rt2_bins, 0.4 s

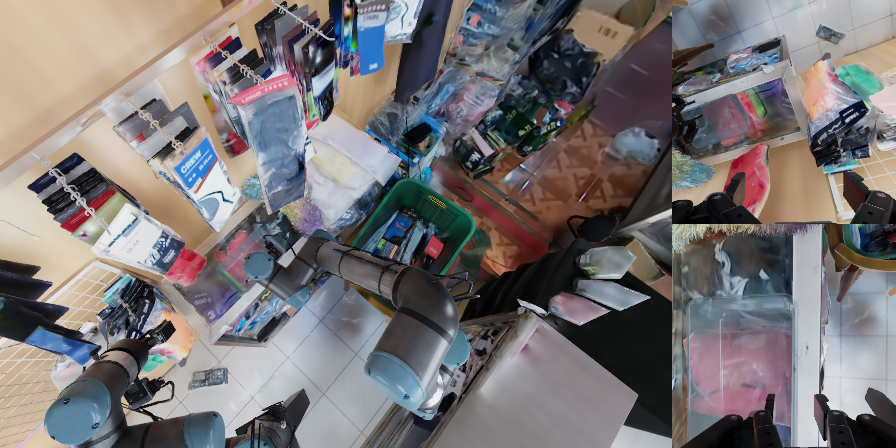R 481 95 98, 21 8 -97, -92 -34 -22, 40. L 377 362 424, 46 0 -89, 0 100 -1, 88. Camera 139 -9 1252, 31 -16 -94, -47 -88 0

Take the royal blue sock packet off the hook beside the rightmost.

0 127 125 129 131 131 127 138 128 128 128 128 128 128 0
